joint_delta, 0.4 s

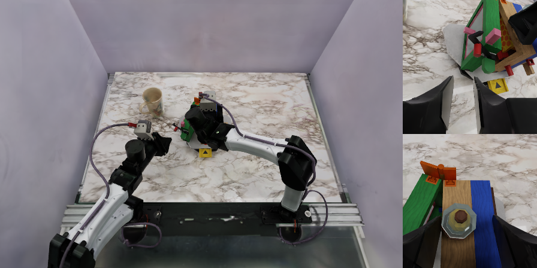R joints 55 105 80 -10 55 24, 373 7 181, 93 -8 -35, -4 -99 11, 70. L joints -22 38 19 5 1 -26, 266 182 162, 89 -38 -25, -25 -87 42, 27. Camera -162 46 951, 50 -1 -87, -1 -100 1

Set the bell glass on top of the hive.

R442409394629236374499 L500500500500500500501
